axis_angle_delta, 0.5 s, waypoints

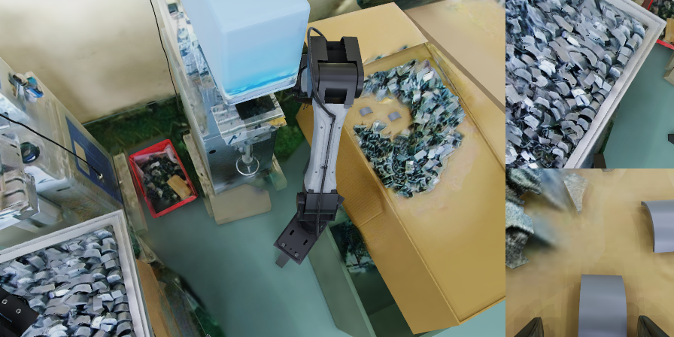R 135 -625 -56, -46 -65 -61, -82 57 2, 46. L 270 271 296, 44 0 -90, 1 -100 0, 98. Camera 0 22 808, 23 -32 -92, -79 -61 1

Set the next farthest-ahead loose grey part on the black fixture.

right position: -1.2 -0.2 0.1; rotation: -0.43 0.30 -0.85 3.4; gripper: 4.6
left position: 0.0 0.0 0.0; rotation: 0.06 -0.98 0.18 0.1
